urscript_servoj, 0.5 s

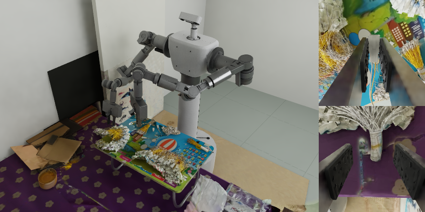R joints 117 -61 -106 -91 33 97 10, 434 -416 88, 23 2 -97, 9 -100 0, 45. L joints -163 -110 139 -49 -43 109 -28, 607 88 449, 3 -1 -100, -43 -90 -1, 10. Camera 1498 1049 1466, -61 -55 -56, -67 74 0
servoj([2.0472, -1.0671, -1.8577, -1.5868, 0.5714, 1.6844, 0.1830]) # right
rq_move(134) # right
servoj([-2.8385, -1.9153, 2.4235, -0.8507, -0.7485, 1.9008, -0.4822]) # left
rq_move(227) # left

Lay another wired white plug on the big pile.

servoj([2.0622, -1.0695, -1.8595, -1.5739, 0.5705, 1.6970, 0.1799]) # right
rq_move(137) # right
servoj([-2.6492, -1.7046, 2.1931, -1.0043, -0.4570, 1.8910, -0.7119]) # left
rq_move(255) # left
